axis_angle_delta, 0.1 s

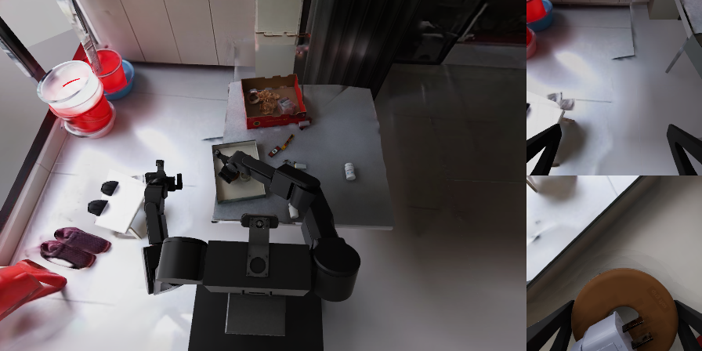R 501 158 26, 19 30 -94, 86 -50 1, 86. L 432 408 100, 78 3 -62, 2 -100 -3, 99. Camera -160 -11 1255, 47 1 -88, 4 -100 1

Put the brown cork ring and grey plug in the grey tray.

right position: -0.6 0.5 -0.7; rotation: 0.07 0.99 0.10 0.9; gripper: 10.0
left position: 0.0 0.0 0.0; rotation: -0.18 -0.98 0.00 0.1; gripper: 9.9
